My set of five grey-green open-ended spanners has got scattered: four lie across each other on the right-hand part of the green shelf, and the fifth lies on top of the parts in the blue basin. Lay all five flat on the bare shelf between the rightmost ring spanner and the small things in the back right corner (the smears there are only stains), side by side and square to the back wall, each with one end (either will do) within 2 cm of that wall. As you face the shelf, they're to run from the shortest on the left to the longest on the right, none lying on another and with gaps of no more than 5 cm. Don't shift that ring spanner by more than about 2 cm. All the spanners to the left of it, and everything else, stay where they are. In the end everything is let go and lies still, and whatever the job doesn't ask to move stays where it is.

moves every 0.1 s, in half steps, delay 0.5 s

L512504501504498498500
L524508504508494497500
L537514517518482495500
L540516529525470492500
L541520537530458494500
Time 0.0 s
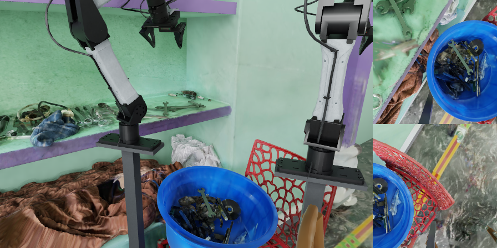C519 R615513471517587546592503461098 L478510497513587547593505464098

L540518543534450493500
L542518547538446493500
L540516549540444493500
L540504549541446491500
L544494549543448489500
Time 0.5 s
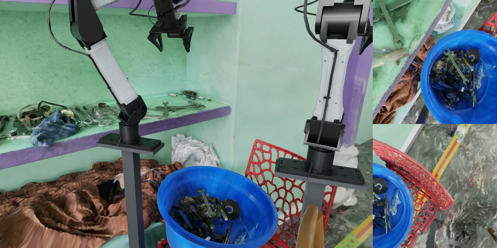C519 R615513471517587546592503461098 L486514498514584553595505468098

L544492547545450490500
L548490546546450492500
L535476535537464489500
L533472532537470487500
L530470528535474487500
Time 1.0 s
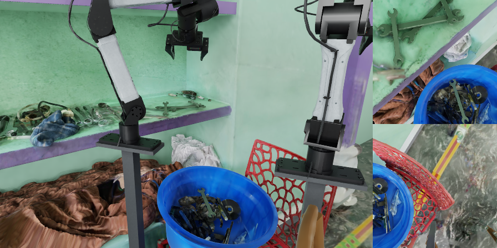C519 R615513471517587546592503461098 L497521504496572569600509496098

L532474524529480490500
L532482520525482490500
L527478518523484490500
L527478516523488490500
L525480514521492490500
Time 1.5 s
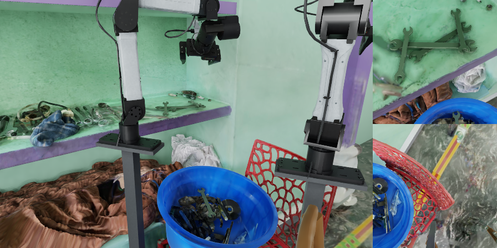C519 R615513471517587546592503461098 L504525510476559577597511522098

L517482511515494493500
L509484511514496495500
L505488512512496495500
L501492514510496497500
L501494514508496499500
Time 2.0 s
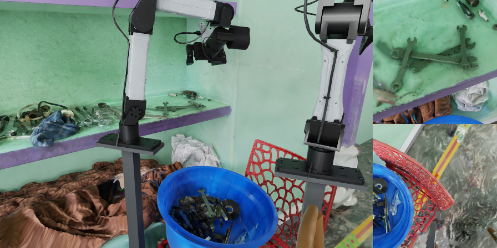C519 R615513471517587546592503461098 L508527512467551579594509533098

L501494512508498501500
L503494512508498501500
L501492512508498499500
L501492512508498499500
L501492512508498501500
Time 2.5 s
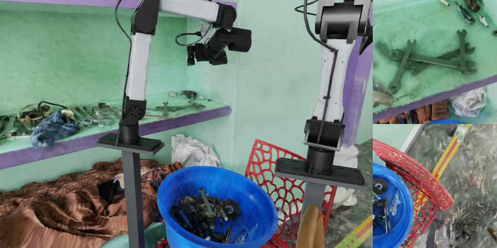C519 R615513471517587546592503461098 L509527513466549580593506536098

L501492510506498502500
L501492512508498499500
L501492512508500499500
L501492510506500502500
L499492510506498502500
L499492510506498502500
L501492510506498502500
L501492510506500502500
L500510504500500496460
L500528496491502491460
L499554492487502491461
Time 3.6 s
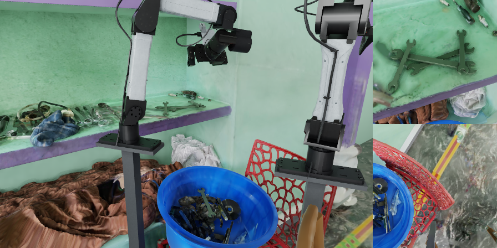C519 R615513471517587546592503461098 L509527513466549580593506536098

L499566490483504493479
L499560492486504495491
L501564492486504499500
L502566494486504501500
L504574496486504503500
L502552498490504505500
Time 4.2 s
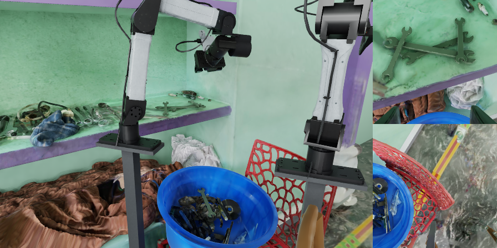C519 R615513471517587546592503461098 L510535512468554578593504535043

L502560498488504505493
L504570498488504501493
L504586496486504501500
L498564496488502505500
L498562496486502505500
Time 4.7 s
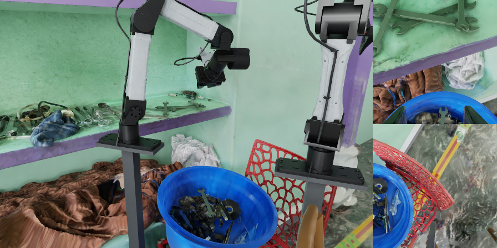C519 R615513471517587546592503461098 L511550510472562573594505533039

L504568498488502499500
L504586494486504499500
L498566494486504505500
L498566494486504505500
L504570498488504499500
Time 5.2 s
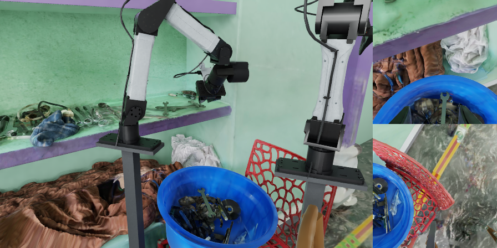C519 R615513471517587546592503461098 L512563508474568569595505530033

L502586494484504501500
L496566494486504505500
L498566494486504503500
L504570496488504499500
L502586494484504501500
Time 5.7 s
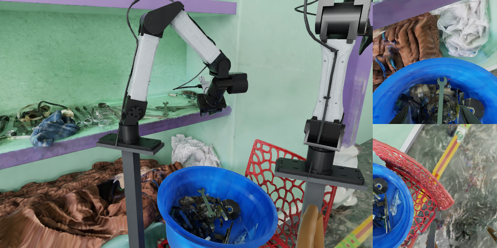C519 R615513471517587545592503461098 L514577507478574564596504528033

L494566494486504505500
L496566494486504503500
L504572496488504499500
L501588492484504501500
L493566492486504505500
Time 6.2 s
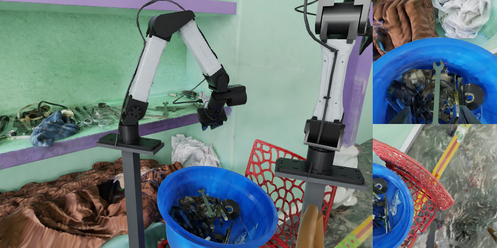C519 R615513471517587545592503461098 L516591505482580557597503526033

L506562496488504501500
L522566502489504493500
L530580504487504493500
L526584502486504495500
L528582502485506493500
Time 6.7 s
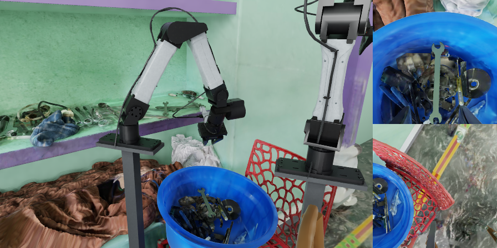C519 R615513471517587545592503461098 L517606503484585550597505524033

L528582500485506493500
L520558502488504495500
L520560502488504495500
L526566504489504493500
L526582502487506493500
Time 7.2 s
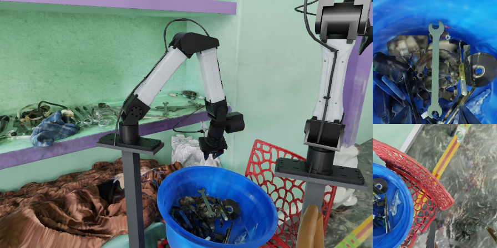C519 R615513471517587545592503461098 L519622501487589543598504521033

L516562501490506497500
L514562503490504497500
L521562508492502495500
L521562510494502494500
L509556511498502498500
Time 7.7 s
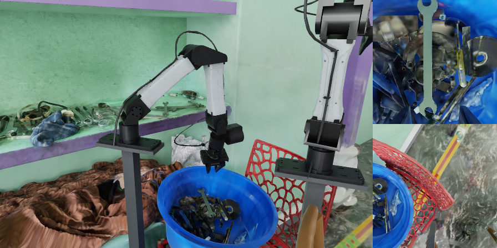C519 R615513471517587545592503461098 L521637500491593535598503519033

L509546515504500498500
L511532517
L510524519506498500500
L510522521508498499500
L503516518506498500500
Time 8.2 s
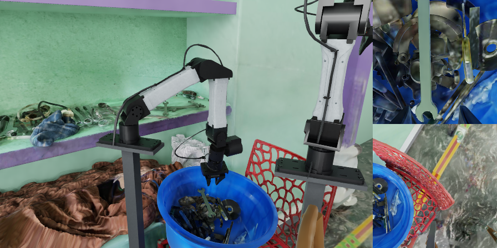C519 R615513471517587545592503461098 L522650499492596528598503517033

L493512513506498502500
L489508511504498504500
L483508509504498504500
L478508506504498506500
L472510504503498508500
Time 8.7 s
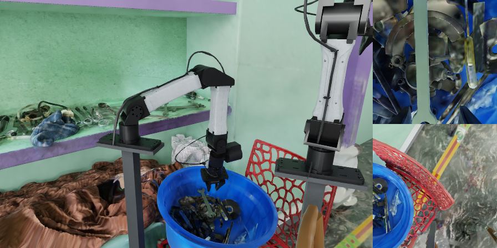C519 R615513471517587545592503461098 L522656499492596528598503517033

L476508506504498506500
L481508508504498506500
L485508507504498504500
L489506509
L487506509
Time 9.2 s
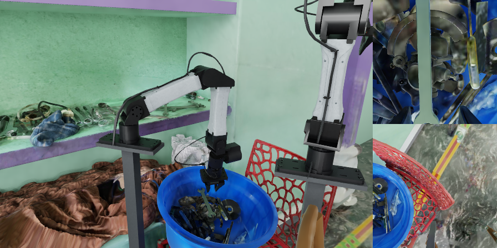C519 R615513471517587545592503461098 L521656499491595528598504517033

L489506509
L489506509
L489506509
L489506509
L489506509
L491506511
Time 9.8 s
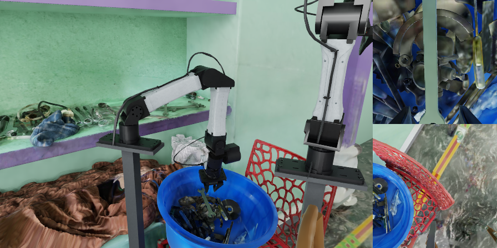C519 R615513471517587545592503461098 L520657499490595528598505517033

L491506511
L491506509
L493504509
L495504508
L492504507
L494504506
L495504508
L495504508
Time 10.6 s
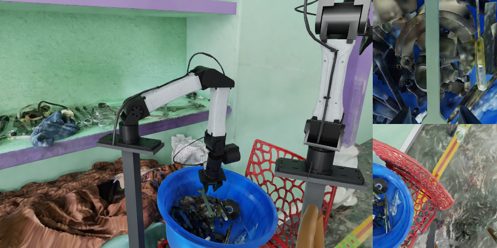C519 R615513471517587545592503461098 L519657499490595529598505518032

L494504506
L492504507
L492504507
L492504507
L506516528506500500500
L520528549510502497500
L517546561510502499500
L513556565512504499500
L506548552510504501500
L504548528508504503500
L513548513508504501500
L519542513508504497500
L513534513506502498500
L511522513
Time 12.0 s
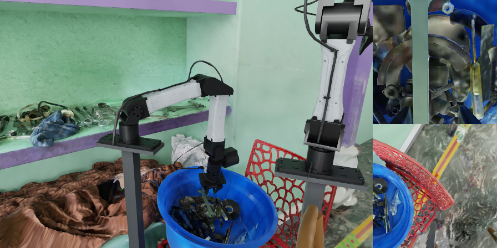C519 R615513471517587545592503461098 L520665507491594532598503519032

L513516515504500498500
L496510504502500502500
L480508496500500506500
L480506496500500506468
L482506497500500506468
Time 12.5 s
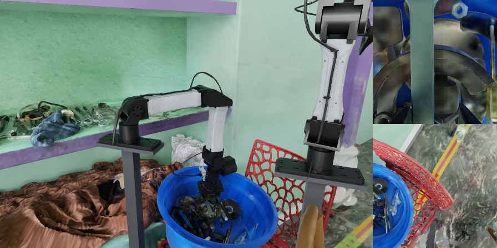C519 R615513471517587545592503461098 L519675508489593534598504519032

L492504501500502504487
L492504501500502504486
L492504501500502504486
L515476511504502498490
L536446523506500494490
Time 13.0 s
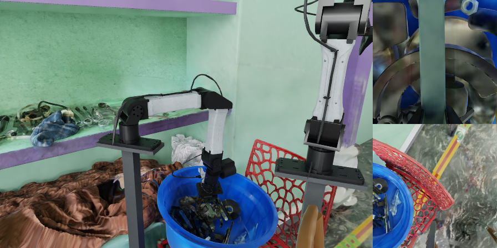C519 R615513471517587545592503461098 L518676508488593534598505519014

L530422520506500496490
L538398523506500494490
L544386529507500489490
L542388527507500489490
L532406522507500491490
L526422518506500494490
L519456513504500496490
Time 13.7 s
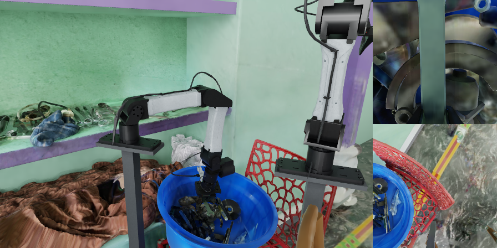C519 R615513471517587545592503461098 L515673507486593533598508519015

L515478511
L511490511
L507494508504500498490
L504498506
L502504506502500500490
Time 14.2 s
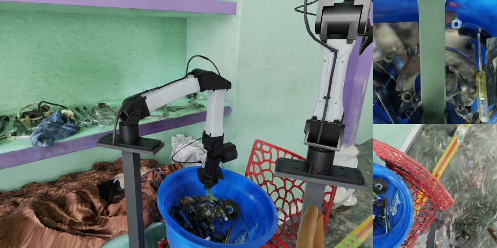C519 R615513471517587545592503461098 L517658508487593534598506519015

L498508504
L496512502
L500508504
L505502508
L509498507
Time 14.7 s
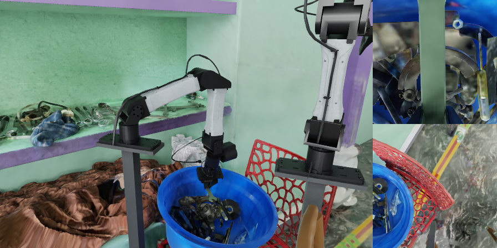C519 R615513471517587545592503461098 L517658508488593534598506519015

L509498509
L509498507
L509496507
L509496509
L509496509
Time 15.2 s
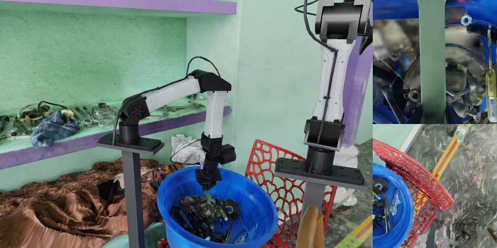C519 R615513471517587545592503461098 L515660507486593533598508519015

L509496509
L509496509
L509496509
L509496507
L507496508
L507498508
L506498506
L506498506
L506498506
L506498506
L506498506
L506498506
L506498506
L504498504
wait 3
L513466507500500498490
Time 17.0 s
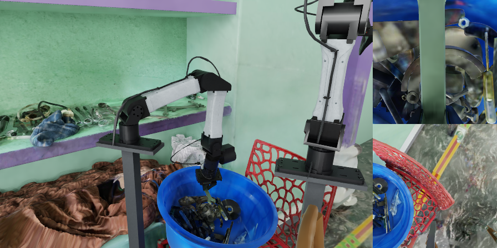C519 R615513471517587545592503461098 L516660508487593534598507519015

L525432514502502496490
L525392512504502494490
L527360512503502492490
L521346508503496492490
L510346503501492492490
L504348500501490490490
L502350498501486490490
L510352501501486488490
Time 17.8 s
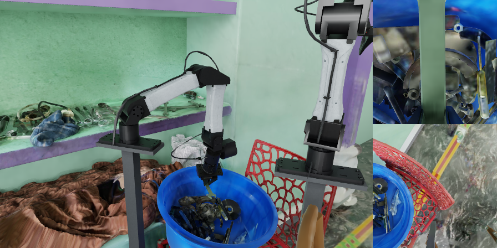C519 R615513471517587545592503461098 L517652509487593535598507518015

L519354507503486484490
L519356507503486482490
L521356506503486482490
L521350508503484482490
L523344510502484480490
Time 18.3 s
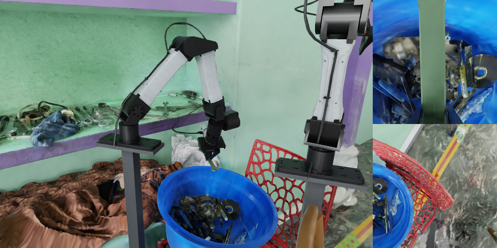C519 R615513471517587545592503461098 L518622509487593534598506521015

L517340515502486480490
L512342519502488480490
L505352536500488478490
L498360550500490480490
L493406567499492484490
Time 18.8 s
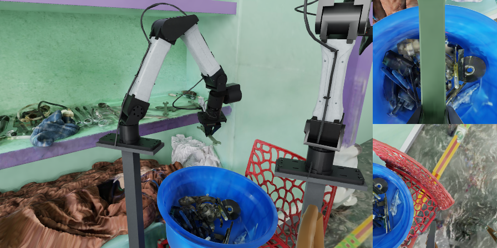C519 R615513471517587545592503461098 L517595510486593534596505528015

L494448573499496488490
L493478565497498492490
L489494563496500494490
L487500563496500496490
L483498570
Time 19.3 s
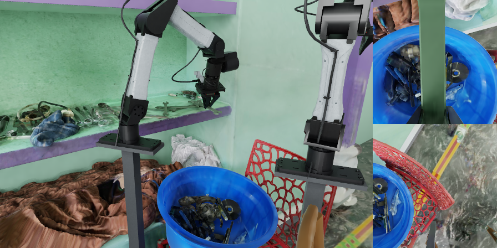C519 R615513471517587545592503461098 L516568517488594533593499537015

L496494552500502494490
L496494554499502492490
L495492561499502492490
L488494577499500492490
L492494557500500494490
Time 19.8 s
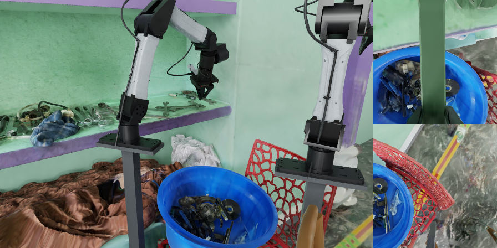C519 R615513471517587545592503461098 L511565533488594532590497543015

L494494555500502494490
L493494559498502494490
L484494572498500494490
L484496551
L486498551498500494490
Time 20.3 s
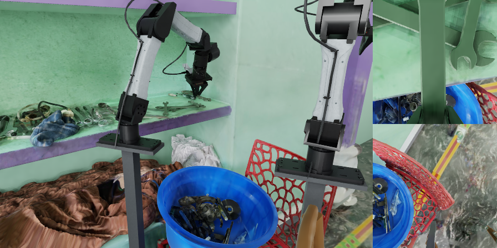C519 R615513471517587545592503461098 L505566547488594532589496546015

L488494557497500492490
L486494571499500492490
L488496551500500494490
L482498548500500494490
L478496550499500492490
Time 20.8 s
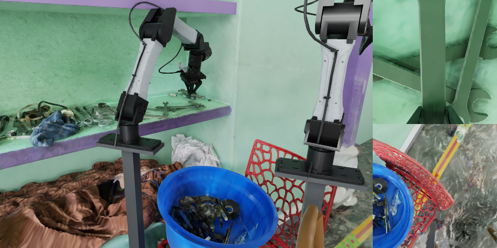C519 R615513471517587545592503461098 L500566560487594532587496549015

L469496565499498492490
L474496548500500494490
L469500543500500494490
L467500541499502492490
L458500549501500492490
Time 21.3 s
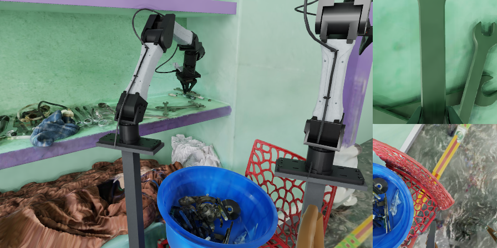C519 R615513471517587545592503461098 L495567572487594532586494551015

L467500537501500492490
L462502533501500492490
L461500535501502492490
L453500544505500492490
L465500535503500492490
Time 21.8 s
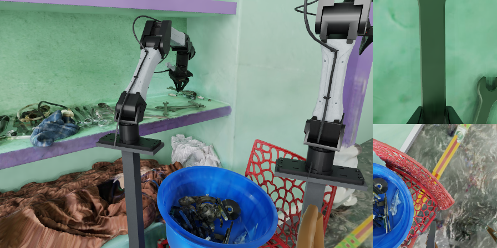C519 R615513471517588545592503461098 L485568584487594532583493555015

L470518524500502494490
L481528518498506494490
L485536515498508494490
L487530513498506494490
L492530505496504494490
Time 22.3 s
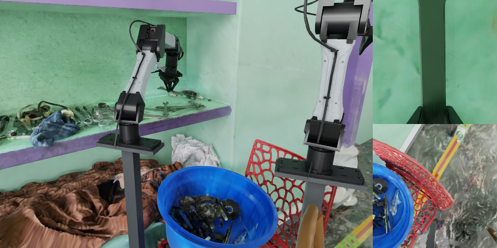C519 R615513471517588545592503461098 L472570591486594532581492558015

L498532500496502496490
L494534500
L492536499496500500490
L490540497
L488536497
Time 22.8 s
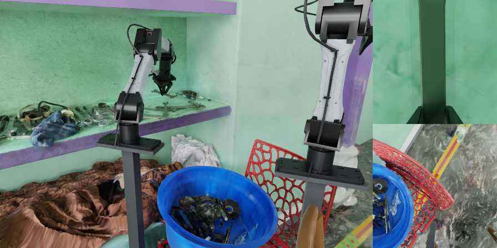C519 R615513471517588545592503461098 L466575595487594532581492558015

L484540497496496502490
L482540497496494504490
L478542498496494504490
L478536496496494504490
L478534496496494504490
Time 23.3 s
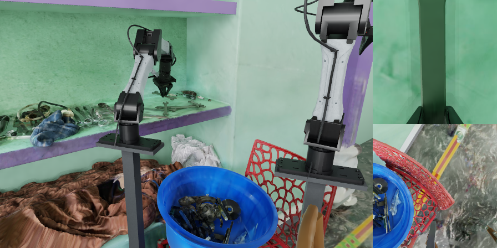C519 R615513471517588545592503461098 L466577595488594532582491557015

L478530496496494504490
L478526496496494504490
L478526496496494504490
L478526496496494504490
L478526496496494504490
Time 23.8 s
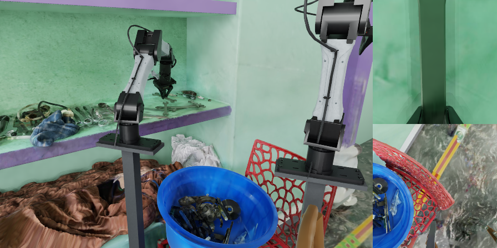C519 R615513471517588545592503461098 L466579595488594532582491556015

L478526496496494504490
L478524496496494504490
L480520496496494504490
L480520496496494504490
L478520496496494504490
L480520496496494504490
L480518496496494504490
L480518496496494504490
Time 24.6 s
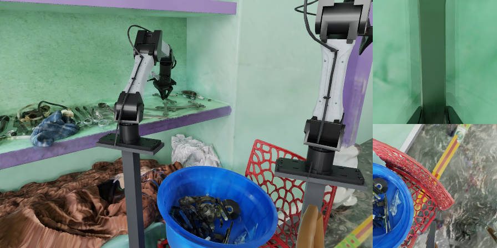C519 R615513471517588545592503461098 L466580595488594532582491556015

L480518496496494504490
L480520496496494504490
L480518496496494504490
L480518496496494504490
L480518498496494504490
L480518498496494504490
L480518498496494504490
L482512497498494502490
L484504499500494502490
L486502499
L484502499
L484502499
L486502499500494500520
L486500499500494500520
L486502499500494500515
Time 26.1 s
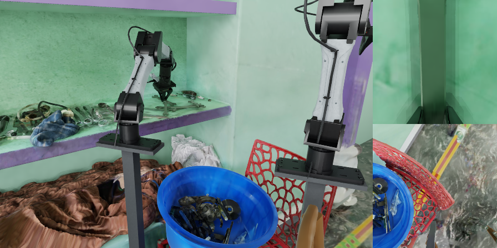C519 R615513471517588545592503461098 L466583595487594531582493557015

L508504495
L519504492
L521504492496504496500
L522464498502504496500
L523424506506504496500
L548392502508512495500
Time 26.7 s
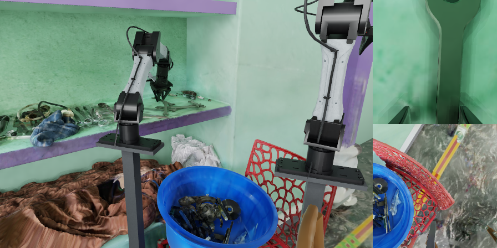C519 R615513471517588545592503461098 L461582596483593532580494560033

L575374504513518493500
L595404480508522493500
L613424463502526494500
L605434464502524494500
L605432464507524491500
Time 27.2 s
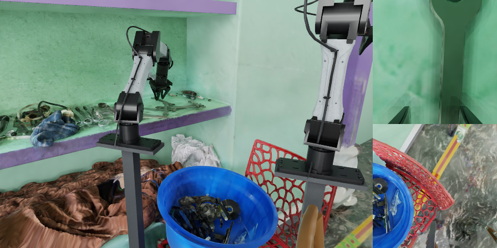C519 R615513471517588545592503461098 L460578595482594530580496560033

L605428464509522491500
L611432455509524491500
L614440443507526491500
L611450429503526492500
L602452424501524492500
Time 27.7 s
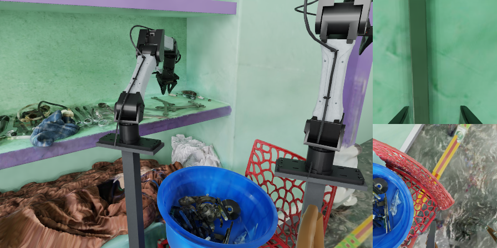C519 R615513471517588545592503461098 L470572591483594529584499554033

L580452444503518492500
L575452440503518492500
L577456430503520492500
L584458417504522494500
L577454434503520492500
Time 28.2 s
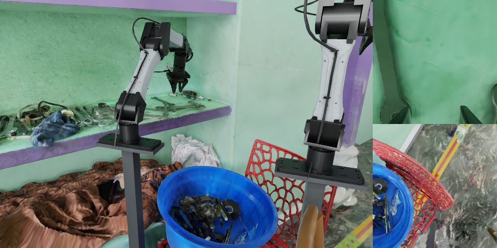C519 R615513471517588545592503461098 L484569583486594531590499544033

L567456429503522492500
L554462418501522492500
L549466406500524494500
L531466407499526490500
L505470411499526488500
